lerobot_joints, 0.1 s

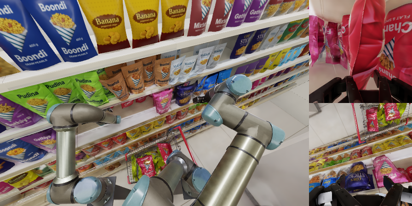R joints 44 -127 111 -96 -70 -42, 373 -366 425, 48 0 -87, -1 100 0, 87. L joints 86 -38 102 -246 -128 -7, 709 231 190, 75 -66 2, 66 75 -11, 46. Camera -61 -57 972, 63 -3 -77, -7 -100 -2
{"right_j1.pos": 44.0, "right_j2.pos": -127.0, "right_j3.pos": 111.0, "right_j4.pos": -95.7, "right_j5.pos": -70.1, "right_j6.pos": -41.5, "right_grip.pos": 100, "left_j1.pos": 86.4, "left_j2.pos": -38.5, "left_j3.pos": 102.2, "left_j4.pos": -246.0, "left_j5.pos": -128.2, "left_j6.pos": -6.6, "left_grip.pos": 52}

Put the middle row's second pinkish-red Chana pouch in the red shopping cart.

{"right_j1.pos": 44.0, "right_j2.pos": -127.0, "right_j3.pos": 111.0, "right_j4.pos": -95.7, "right_j5.pos": -70.1, "right_j6.pos": -41.5, "right_grip.pos": 100, "left_j1.pos": 87.2, "left_j2.pos": -39.1, "left_j3.pos": 103.7, "left_j4.pos": -246.9, "left_j5.pos": -129.0, "left_j6.pos": -6.7, "left_grip.pos": 8}
